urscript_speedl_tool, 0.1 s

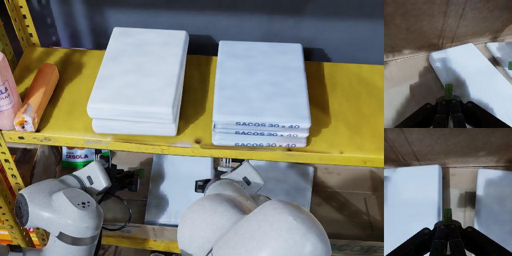R 56 1008 728, -1 70 72, 100 6 -4, 0. L -146 1012 759, 60 50 63, 80 -30 -53, 0. Camera 1078, -1 74 67, 100 1 0

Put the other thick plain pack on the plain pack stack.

speedl(in_tool([0.000, 0.000, 0.000, 0.00, 0.00, 0.00]), a=5) # right
rq_move(254) # right
speedl(in_tool([-0.002, 0.004, -0.001, 0.00, 0.00, 0.00]), a=5) # left
rq_move(254) # left
